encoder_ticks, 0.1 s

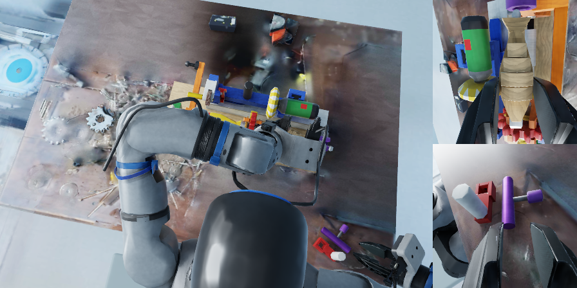R joints 8 -87 65 14 77 -56 62, 100 -237 24, 32 82 -47, 84 -48 -26, 23. L joints -125 37 -83 -21 -97 72 13, 265 -32 164, 51 -29 -81, -83 8 -56, 27. Camera -1 41 859, 31 6 -95, 19 -98 0
2138,1059,2788,2211,2929,1407,2756,23,629,2470,1099,1808,942,2863,2200,27

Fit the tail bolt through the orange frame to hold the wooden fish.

2147,1055,2795,2206,2923,1408,2752,24,629,2462,1095,1813,939,2865,2205,13
